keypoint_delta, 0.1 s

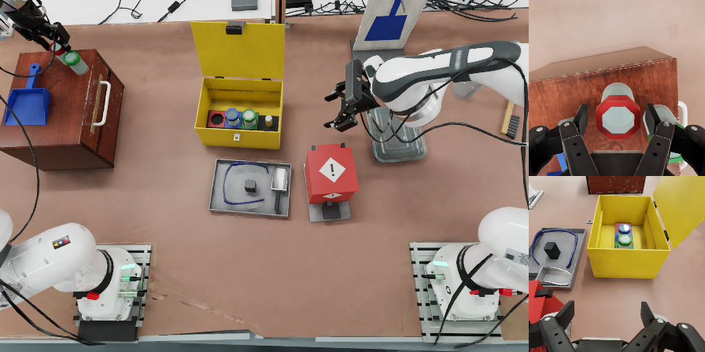R 148 867 496, -70 71 7, 9 0 100, 88. L -680 776 694, 1 100 0, 99 -1 -14, 66. Camera 1038, -4 95 32, 100 5 0

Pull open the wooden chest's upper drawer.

R500500500501500505500500496 L509464495501502500492499500
